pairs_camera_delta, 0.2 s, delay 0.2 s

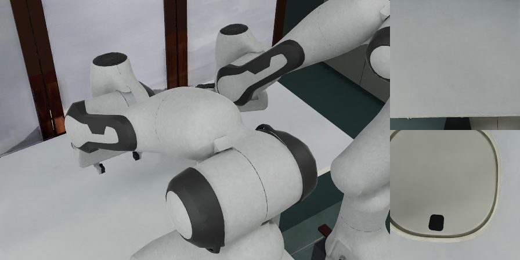R 95 -27 1486, 0 77 64, 99 -10 11, 0. L -177 74 1255, -3 76 65, 86 -32 41, 78. Camera 1165, 0 -77 -64

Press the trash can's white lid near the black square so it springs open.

R: position x=-19 y=+16 z=+40 rotation rx=+0.0 ry=+0.0 rz=-0.1
